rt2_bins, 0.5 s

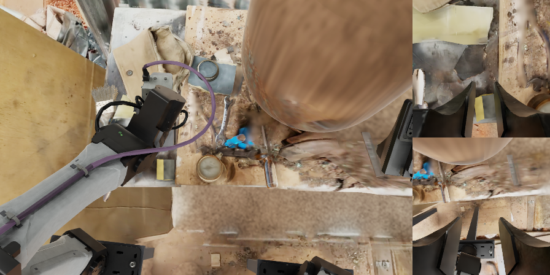R 222 -281 317, 63 -1 -78, -1 -100 0, 49. L 287 116 77, 60 1 -80, 5 -100 3, 24. Camera 55 1 778, 32 2 -95, 11 -99 1

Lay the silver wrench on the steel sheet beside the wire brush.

0 128 128 128 128 128 128 109 141 86 126 131 113 113 186
